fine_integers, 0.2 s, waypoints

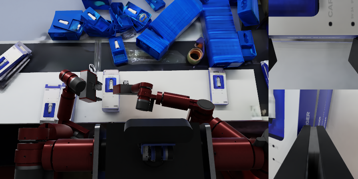R 340 133 91, 16 47 -87, 9 -88 -46, 0. L 341 254 92, 0 -40 -92, -100 -1 0, 78. Camera -16 48 1285, 29 1 -96, -1 -100 -1
33957,13264,9090,-26472,-664,-2490,0,34102,25437,9183,20043,-19875,4134,7790

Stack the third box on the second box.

33756,13661,8983,-26427,-691,-2441,0,34020,25623,9078,20055,-19859,4131,7788
